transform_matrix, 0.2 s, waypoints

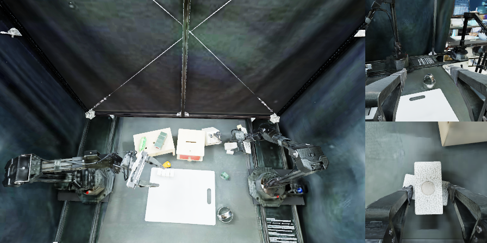R 228 -294 33, -4 64 -77, 100 7 1, 49. L -15 88 324, -28 -96 5, -96 29 6, 61. Camera -168 8 1128, 45 -1 -89, 2 -100 2
right matrix: -0.056 0.998 -0.036 0.228 0.767 0.067 0.638 -0.294 0.639 0.008 -0.769 0.033; gripper: 0.049
left matrix: 0.070 -0.956 -0.284 -0.015 0.028 0.286 -0.958 0.088 0.997 0.059 0.046 0.324; gripper: 0.061

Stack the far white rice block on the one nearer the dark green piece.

right matrix: -0.062 0.997 -0.048 0.223 0.769 0.078 0.635 -0.294 0.637 0.002 -0.771 0.043; gripper: 0.061
left matrix: 0.074 -0.956 -0.284 -0.016 0.029 0.286 -0.958 0.087 0.997 0.062 0.049 0.323
